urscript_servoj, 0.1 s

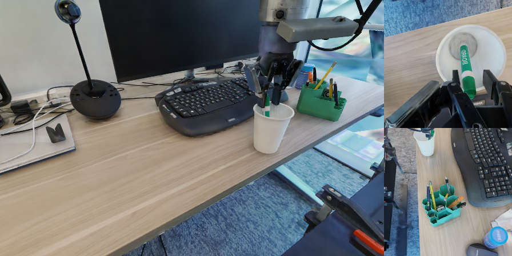R joints -7 24 15 -123 -10 144 25, 556 85 120, -4 1 -100, 18 98 0, 36. Camera 254 455 330, 75 -40 -53, -49 -87 -3
servoj([-0.1147, 0.4189, 0.2579, -2.1414, -0.1700, 2.5101, 0.4365])
rq_move(151)

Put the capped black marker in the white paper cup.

rq_move(154)
